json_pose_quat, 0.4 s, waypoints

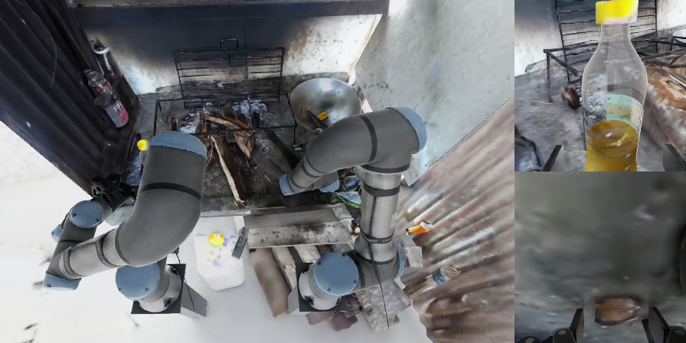R 604 -288 17, 63 8 -77, -13 99 0, 61. L 365 374 157, 86 -40 -31, -43 -90 -6, 87. Camera -157 -43 1016, 53 -2 -85, -1 -100 1
{"right": {"position": [0.604, -0.288, 0.017], "rotation": [0.339, -0.060, 0.939, 0.020], "gripper": 0.061}, "left": {"position": [0.365, 0.374, 0.157], "rotation": [0.107, 0.786, -0.197, 0.576], "gripper": 0.087}}

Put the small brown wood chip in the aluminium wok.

{"right": {"position": [0.605, -0.287, 0.016], "rotation": [0.341, -0.057, 0.938, 0.017], "gripper": 0.027}, "left": {"rotation": [0.109, 0.785, -0.199, 0.576]}}
